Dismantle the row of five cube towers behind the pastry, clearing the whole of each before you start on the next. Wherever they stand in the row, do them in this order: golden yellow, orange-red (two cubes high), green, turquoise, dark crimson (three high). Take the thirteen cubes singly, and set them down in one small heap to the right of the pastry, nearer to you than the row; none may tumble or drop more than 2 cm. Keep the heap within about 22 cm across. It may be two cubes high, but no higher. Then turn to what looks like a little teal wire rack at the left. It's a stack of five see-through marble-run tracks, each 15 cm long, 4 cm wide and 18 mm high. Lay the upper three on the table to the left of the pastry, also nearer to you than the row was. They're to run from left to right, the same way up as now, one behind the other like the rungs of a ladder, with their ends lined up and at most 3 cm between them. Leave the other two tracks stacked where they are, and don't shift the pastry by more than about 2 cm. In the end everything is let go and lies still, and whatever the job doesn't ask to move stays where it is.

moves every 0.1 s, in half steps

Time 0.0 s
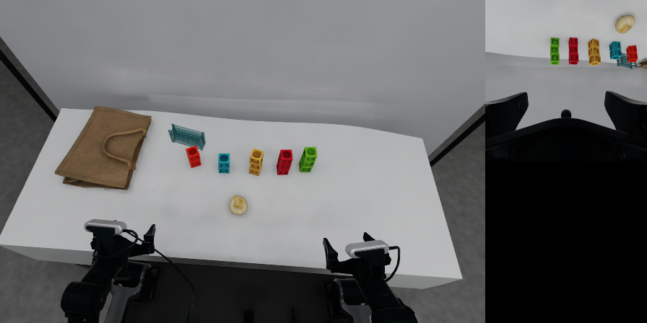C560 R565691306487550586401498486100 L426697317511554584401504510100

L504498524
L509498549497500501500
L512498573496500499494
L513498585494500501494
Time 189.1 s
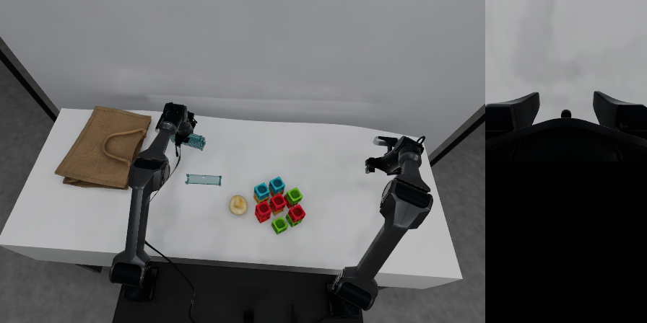C560 R627745384501599517401499512069 L444754428501597523467522408038

L529484438503496499500
L540494428500492500500
L542502425498490499500
L538506424497490501500
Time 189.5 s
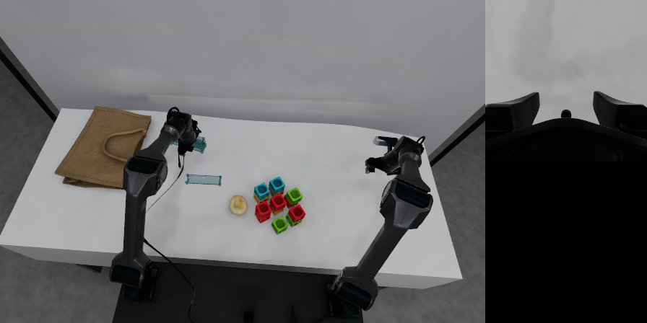C560 R627745384501599517401499512069 L450752415501598520471520406038

L535508425494488501500
L532512425494486501500
L532514423494486501500
L530518422493486500500
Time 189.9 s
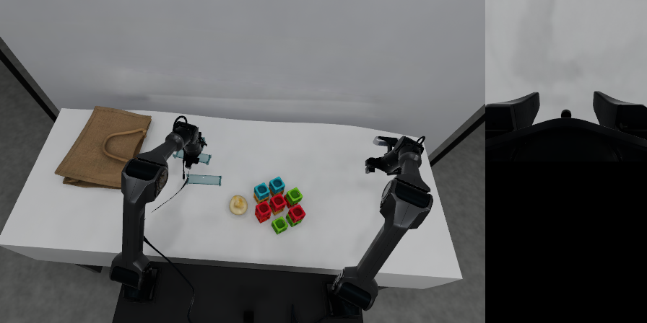C560 R627745384501599517401499512069 L455753401500599516478515404038

L530518422493486500500
L527522422493486500500
L528524420494486498500
L526530424494486498500
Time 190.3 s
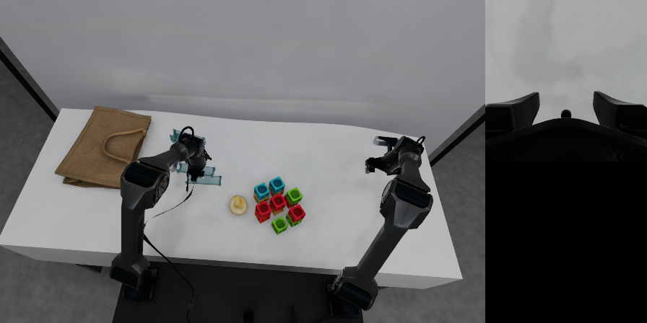C560 R627745384501599517401499512069 L460756388499599511485511402038

L525534428496488499500
L523540439496490499500
L520542448496490499500
L514544464498492499500
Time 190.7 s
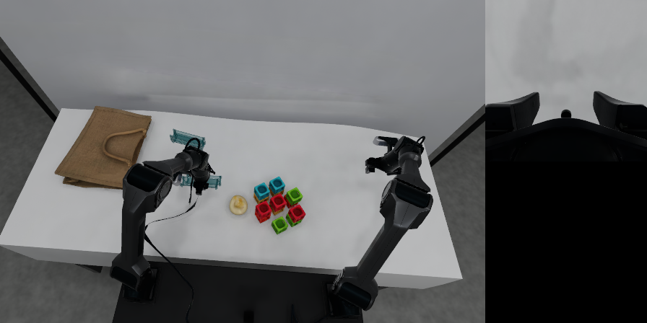C560 R627745384501599517401499512069 L463761378499600508491508401038

L510546473498494499500
L508548481
L504548483
L502538487
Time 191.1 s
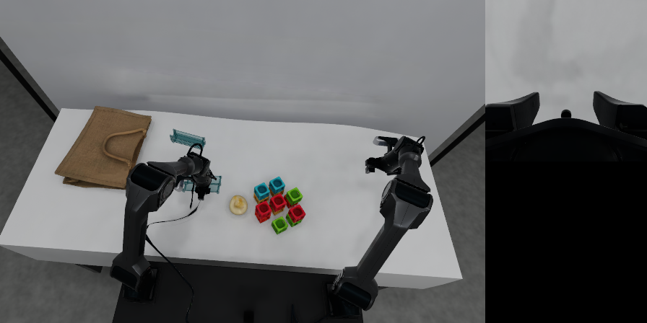C560 R627745384501599517401499512069 L464766376500600508493508401038

L500534488
L501532491
L501530491
L499530490
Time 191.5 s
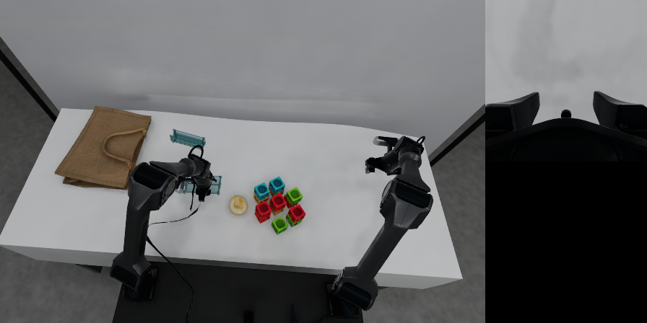C560 R627745384501599517401499512069 L464769376500600508494508401038

L499532490
L499528490
L499526490
L499526490
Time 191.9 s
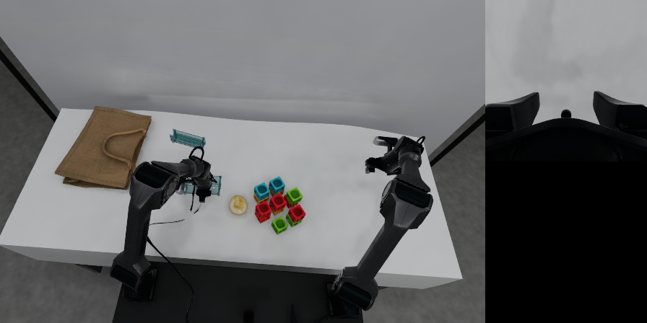C560 R627745384501599517401499512069 L464771376500600508494508401038

L498522492
L498518492
L498516492
L498514492
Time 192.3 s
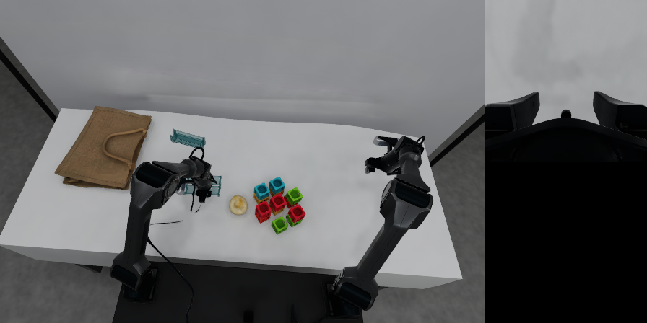C560 R627745384501599517401499512069 L464772376500600508494508401038

L498516492498502503514
L498514492498502503511
L497510493499500502505
L498504496
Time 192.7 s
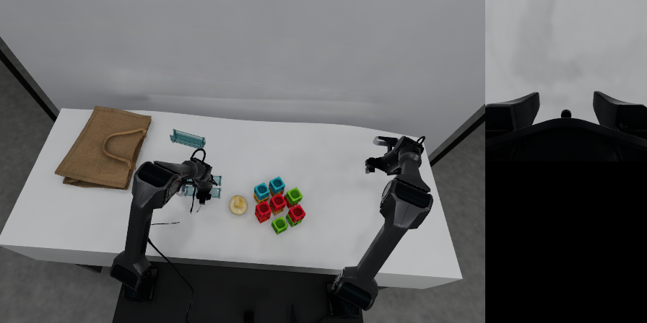C560 R627745384501599517401499512069 L464774375499600507493507400049

hold
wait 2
L500484500
L500466500
L496442509
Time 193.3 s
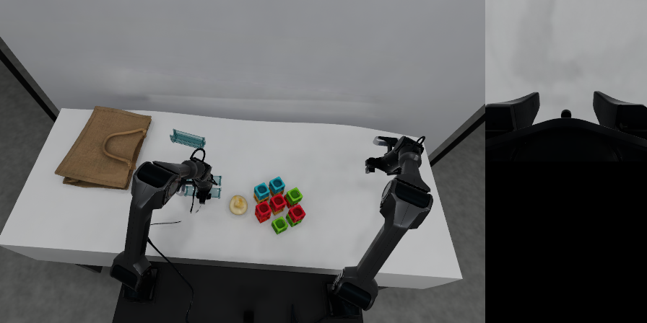C560 R627745384501599517401499512069 L464772375499600508494508401049

L492424519502502501500
L484428542503506499511
L477438564506508499511
L470452578508510498513
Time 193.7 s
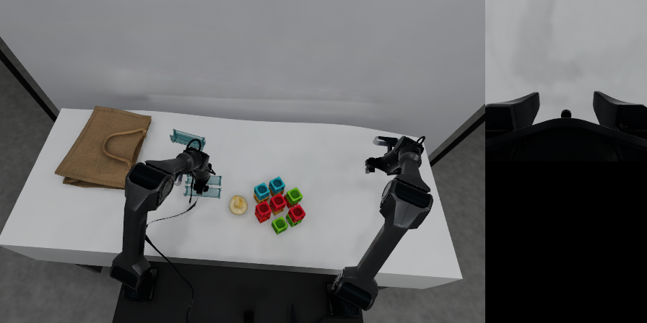C560 R627745384501599517401499512069 L462762382499599511490511401061

L471460581511510498508
L471472581509512497500
L471480581508512498500
L469486580508514498500
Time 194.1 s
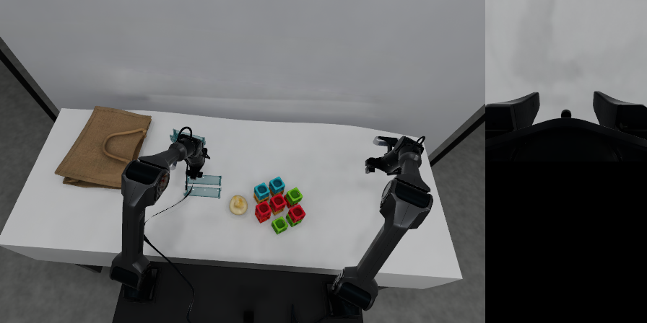C560 R627745384501599517401499512069 L457758397501598518484518403067

L471486581509514497500
L471488581509514497500
L471488581509512497500
L471488581509512497500
